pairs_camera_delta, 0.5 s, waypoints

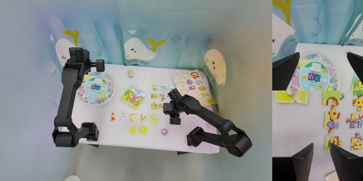R 228 129 940, -13 25 96, 8 -96 26, 29. L -257 -159 813, 1 -42 91, 100 3 1, 86. Camera 953, 1 -46 -89

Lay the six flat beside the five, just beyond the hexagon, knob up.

R: position x=+152 y=-84 z=+45 rotation rx=-2.9 ry=+17.6 rz=-7.2 grip=-1 | L: position x=+0 y=+0 z=+0 rotation rx=+0.1 ry=+0.0 rz=+0.0
